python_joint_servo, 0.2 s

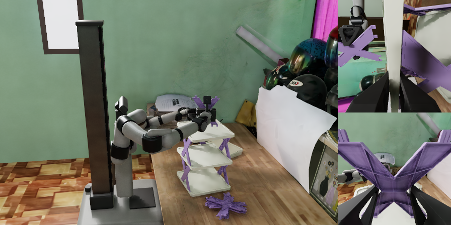R joints -79 61 -57 -109 89 5 -42, 496 14 465, 17 98 -6, 98 -17 -2, 57. L joints -17 52 7 -108 13 -64 -59, 481 141 345, 17 -97 -17, -2 17 -99, 15. Torso joints 48. Base. Camera 65 -1648 1079, 13 93 -34, 99 -14 0
right.servo_j([-1.374, 1.069, -1.001, -1.910, 1.546, 0.091, -0.729])
right.gripper.move(0.057)
left.servo_j([-0.299, 0.903, 0.119, -1.891, 0.231, -1.124, -1.027])
left.gripper.move(0.015)
torso.move(0.048)
base.move(0.000, 0.000, 0.000)

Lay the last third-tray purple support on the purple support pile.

right.servo_j([-1.401, 1.201, -1.011, -1.921, 1.568, 0.125, -0.712])
right.gripper.move(0.016)
left.gripper.move(0.000)
